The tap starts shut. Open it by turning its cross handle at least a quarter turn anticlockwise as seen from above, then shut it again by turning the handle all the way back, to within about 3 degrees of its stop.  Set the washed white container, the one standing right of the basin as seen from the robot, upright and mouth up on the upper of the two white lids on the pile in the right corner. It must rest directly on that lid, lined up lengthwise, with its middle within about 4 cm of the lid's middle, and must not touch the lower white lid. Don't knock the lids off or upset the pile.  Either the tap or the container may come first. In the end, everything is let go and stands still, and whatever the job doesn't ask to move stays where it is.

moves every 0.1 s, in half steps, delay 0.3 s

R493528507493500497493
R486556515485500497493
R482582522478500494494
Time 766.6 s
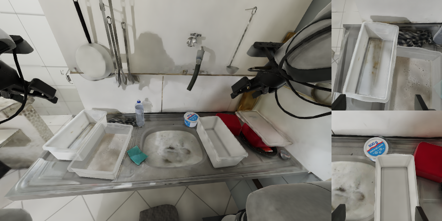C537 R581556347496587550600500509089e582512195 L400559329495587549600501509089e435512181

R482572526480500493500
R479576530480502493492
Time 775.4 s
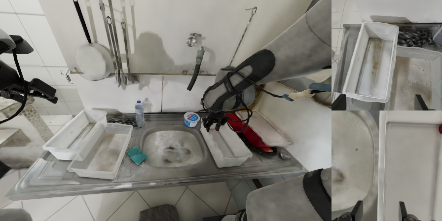C537 R576623364510599501599490511050e574484270 L400559329495587549600501509089e435512181

R503538504500506498460
R503524504500504498460
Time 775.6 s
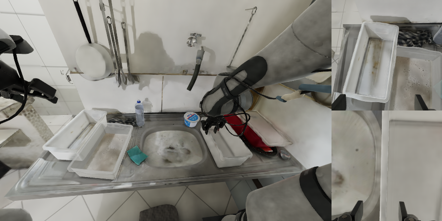C537 R575629364510600501599490511050e574484275 L400559329495587549600501509089e435512181

R502514502500504498460
R503508504500504498463
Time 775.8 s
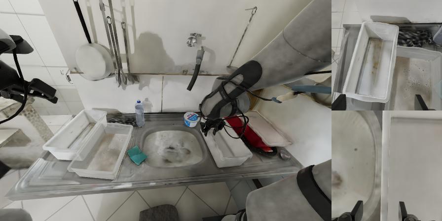C537 R575632364510600501599490510049e574485278 L400559329495587549600501509089e435512181

R503506504502504498472
R503506504500504498482
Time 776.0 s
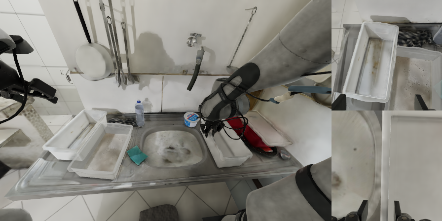C537 R575633363510600501599490510033e574486279 L400559329495587549600501509089e435512181

R500506502500504498489
R500506502500502500489
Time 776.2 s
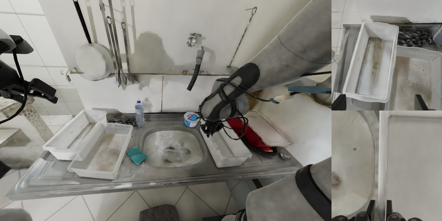C537 R576634363510599501599490510015e574486279 L400559329495587549600501509089e435512181

R498506502500502500489
R498506502
